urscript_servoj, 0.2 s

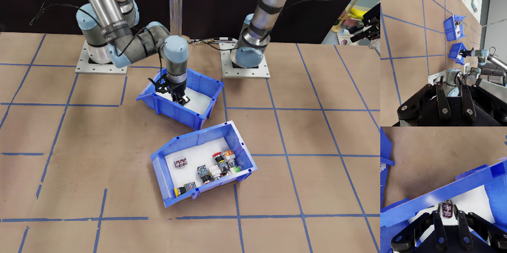R joints 124 -75 121 -136 -90 86, 327 10 51, 0 1 -100, -78 -63 0, 38. L joints -18 -92 -83 -138 78 78, 270 602 381, 0 -71 -71, -1 -71 71, 40. Camera 870 12 807, -49 6 -87, 2 100 6
servoj([2.1659, -1.3166, 2.1073, -2.3688, -1.5624, 1.5000]) # right
rq_move(144) # right
servoj([-0.3100, -1.6108, -1.4493, -2.4087, 1.3673, 1.3598]) # left
rq_move(139) # left

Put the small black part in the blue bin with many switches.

servoj([2.1652, -1.3159, 2.1071, -2.3697, -1.5637, 1.4993]) # right
rq_move(215) # right
rq_move(140) # left
